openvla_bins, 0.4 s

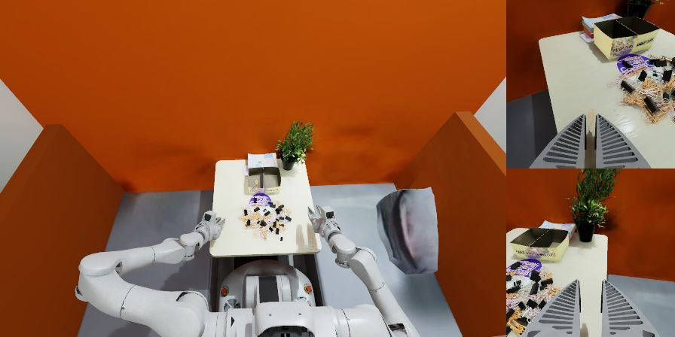R 291 194 1254, -13 -33 93, 99 -14 8, 35. L -160 263 1316, 28 -11 96, 93 28 -24, 15. Camera 1238, -1 -62 -79

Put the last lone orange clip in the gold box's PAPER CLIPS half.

128 128 128 128 128 128 78 127 130 129 128 128 127 35
